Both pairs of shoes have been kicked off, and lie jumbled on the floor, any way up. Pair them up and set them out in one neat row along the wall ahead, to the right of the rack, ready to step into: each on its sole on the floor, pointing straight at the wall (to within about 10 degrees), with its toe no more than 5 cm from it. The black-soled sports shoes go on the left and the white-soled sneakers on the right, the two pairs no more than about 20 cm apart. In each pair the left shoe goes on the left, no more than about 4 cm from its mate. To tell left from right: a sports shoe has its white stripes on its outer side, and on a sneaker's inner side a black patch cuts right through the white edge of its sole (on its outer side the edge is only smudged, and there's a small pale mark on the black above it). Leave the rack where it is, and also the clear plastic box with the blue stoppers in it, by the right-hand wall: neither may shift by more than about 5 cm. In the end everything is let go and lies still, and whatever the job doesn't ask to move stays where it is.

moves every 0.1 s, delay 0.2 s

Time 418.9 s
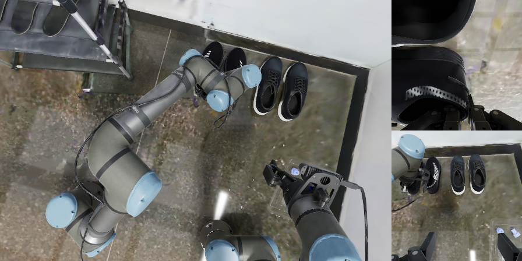C585 R564664240513588547596501472087 L503750318449586507476493403013

L499504500
L499503501
L499503501
L499502501
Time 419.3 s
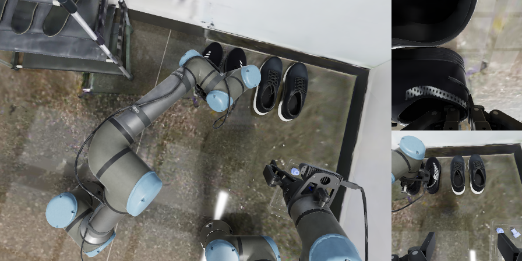C585 R564664240513588547596501472087 L503751318449586506476493403013

L499502501500500500538
L499502501500500500538
L499501501500500500538
L499501500500500500526
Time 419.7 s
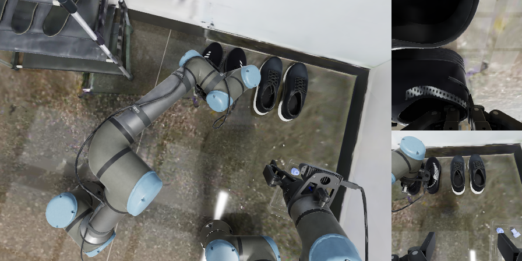C585 R564664240513588547596501472087 L503751318449586507476493403019

L500500500500500500514
hold
hold
hold
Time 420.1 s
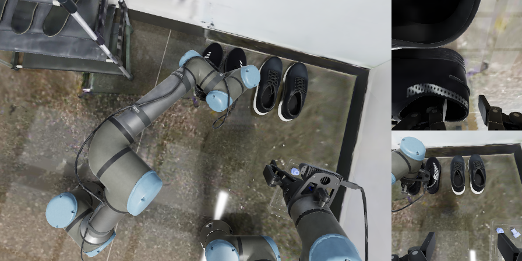C585 R564664240513588547596501472087 L503752319449586507476493403051

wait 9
L501498499
L503495499
L506490498
L508487498
L508487498
L505487496
